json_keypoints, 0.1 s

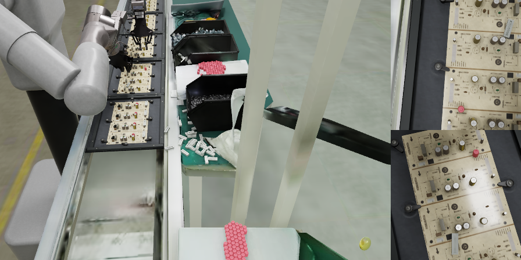R 247 93 75, 13 49 -86, 97 -25 1, 15. L 304 258 78, 5 -50 -87, -100 -9 0, 16. Camera 430 -951 661, 5 76 -65, 100 -7 0
{"right": {"points": [231.0, 34.3, 178.5, 230.1, 97.0, 74.6, 264.2, 88.2, 75.0]}, "left": {"points": [298.1, 317.4, 182.0, 286.1, 256.2, 78.0, 321.6, 259.4, 78.1]}}

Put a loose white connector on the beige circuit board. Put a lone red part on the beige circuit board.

{"done": true}
